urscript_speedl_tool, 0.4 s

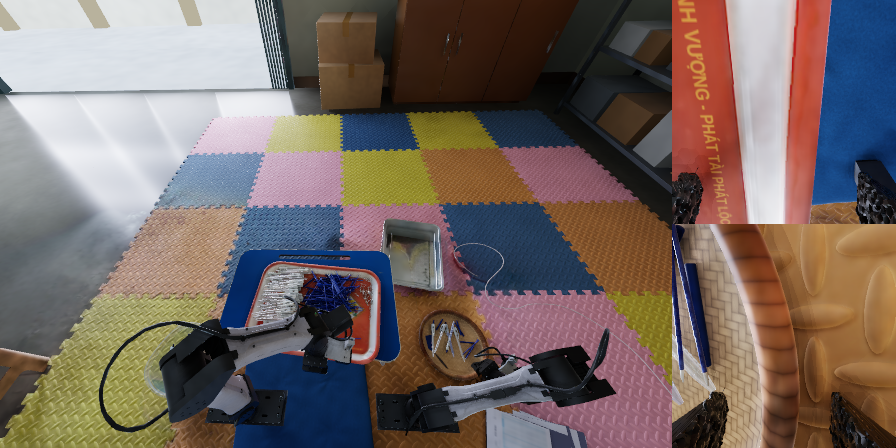R 499 1073 176, -15 89 43, 53 44 -72, 52. L -68 842 188, 0 100 0, -13 0 -99, 76. Camera 862, -2 77 64, 100 2 0

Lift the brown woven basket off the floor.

speedl(in_tool([-0.001, 0.001, 0.000, 0.00, 0.00, 0.00]), a=5) # right
rq_move(223) # right
speedl(in_tool([0.001, 0.001, 0.000, 0.00, 0.00, 0.00]), a=5) # left
rq_move(157) # left
